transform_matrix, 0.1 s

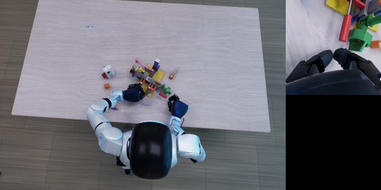R 226 -126 31, 49 34 -80, 87 -24 43, 0, tips -14 87 123, -12 93 121, -51 51 54. L 299 58 43, 78 -33 -53, -40 -92 -2, 18, tips 1 69 126, 2 95 130, 43 43 56. Camera 31 27 996, 23 1 -97, 3 -100 0
right matrix: 0.043 0.868 0.494 0.226 0.910 -0.239 0.339 -0.126 0.412 0.435 -0.800 0.031; gripper: 0.000; thumb: -0.014 0.087 0.123; index: -0.012 0.093 0.121; middle: -0.051 0.051 0.054
left matrix: 0.480 -0.397 0.782 0.299 -0.222 -0.918 -0.330 0.058 0.849 -0.015 -0.528 0.043; gripper: 0.018; thumb: 0.001 0.069 0.126; index: 0.002 0.095 0.130; middle: 0.043 0.043 0.056

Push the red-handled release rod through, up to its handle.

right matrix: 0.043 0.869 0.494 0.226 0.910 -0.238 0.339 -0.120 0.412 0.435 -0.801 0.030; thumb: -0.014 0.088 0.122; index: -0.012 0.094 0.122; middle: -0.051 0.051 0.053
left matrix: 0.481 -0.399 0.781 0.299 -0.222 -0.917 -0.332 0.058 0.848 -0.014 -0.530 0.043; gripper: 0.000
